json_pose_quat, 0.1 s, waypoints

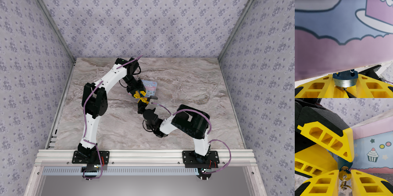R 311 17 114, 96 26 -11, 18 -86 -48, 13. L 337 26 121, -28 -50 -82, 23 -87 44, 25. Camera -164 -8 945, 50 0 -86, 0 -100 0
{"right": {"position": [0.311, 0.017, 0.114], "rotation": [0.250, -0.739, 0.089, -0.619], "gripper": 0.013}, "left": {"position": [0.337, 0.026, 0.121], "rotation": [0.247, 0.951, 0.079, -0.167], "gripper": 0.025}}

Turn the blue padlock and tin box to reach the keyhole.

{"right": {"position": [0.306, 0.010, 0.116], "rotation": [0.255, -0.740, 0.096, -0.615], "gripper": 0.000}, "left": {"position": [0.329, 0.020, 0.125], "rotation": [0.256, 0.946, 0.074, -0.184], "gripper": 0.014}}
